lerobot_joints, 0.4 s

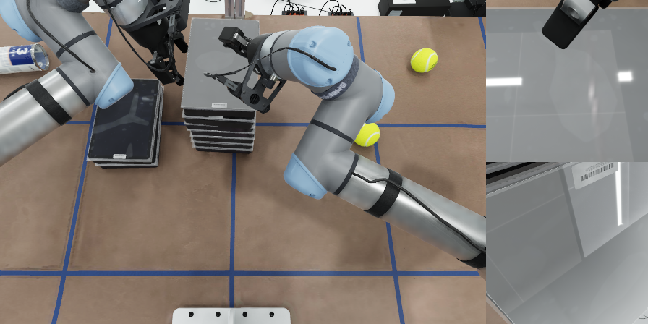R joints 39 -45 87 -59 89 -86, 655 -29 235, 61 34 -71, 21 80 57, 88. L joints -54 -140 -70 -118 -140 28, 644 101 201, -3 -40 -92, -100 5 1, 88. Camera 195 -15 793, 35 -2 -94, -1 -100 2
{"right_j1.pos": 39.0, "right_j2.pos": -45.4, "right_j3.pos": 86.6, "right_j4.pos": -58.7, "right_j5.pos": 89.0, "right_j6.pos": -86.4, "right_grip.pos": 100, "left_j1.pos": -53.7, "left_j2.pos": -139.5, "left_j3.pos": -70.4, "left_j4.pos": -117.8, "left_j5.pos": -140.0, "left_j6.pos": 27.5, "left_grip.pos": 100}

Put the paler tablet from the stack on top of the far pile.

{"right_j1.pos": 38.9, "right_j2.pos": -45.9, "right_j3.pos": 86.3, "right_j4.pos": -57.3, "right_j5.pos": 89.1, "right_j6.pos": -86.3, "right_grip.pos": 100, "left_j1.pos": -53.4, "left_j2.pos": -139.6, "left_j3.pos": -69.8, "left_j4.pos": -119.1, "left_j5.pos": -140.1, "left_j6.pos": 27.4, "left_grip.pos": 100}
